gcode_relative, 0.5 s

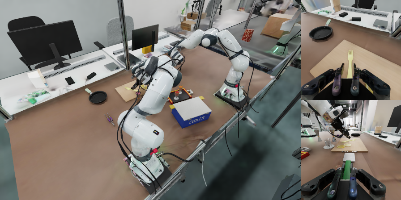R 604 -158 28, 5 92 -39, 100 -5 -1, 20. L 607 168 54, 56 31 -76, 49 -87 0, 33. Camera -352 753 964, 55 -46 -70, -64 -77 0

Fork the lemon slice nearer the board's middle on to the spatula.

T1 G91 G1 X0.0 Y0.0 Z0.0 A0.0 B0.0 C0.0 S0.0
T2 G91 G1 X-2.3 Y-5.5 Z-13.4 A0.2 B-0.1 C-1.6 S28.4
